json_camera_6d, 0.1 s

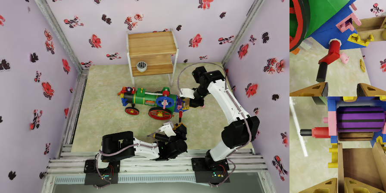R 263 42 872, -16 51 85, 16 -83 53, 5. L 194 159 869, 38 -67 64, 63 -33 -71, 31. Camera 961, -2 -53 -85
{"right": {"position": [0.263, 0.042, 0.872], "rotation": [-0.974, -0.221, -0.050, 0.162, -0.831, 0.532], "gripper": 0.005}, "left": {"position": [0.194, 0.159, 0.869], "rotation": [-0.684, -0.667, -0.296, 0.625, -0.326, -0.709], "gripper": 0.031}}

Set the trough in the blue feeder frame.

{"right": {"position": [0.263, 0.042, 0.872], "rotation": [-0.974, -0.221, -0.051, 0.161, -0.832, 0.531], "gripper": 0.000}, "left": {"position": [0.194, 0.159, 0.869], "rotation": [-0.683, -0.668, -0.296, 0.625, -0.326, -0.710], "gripper": 0.030}}
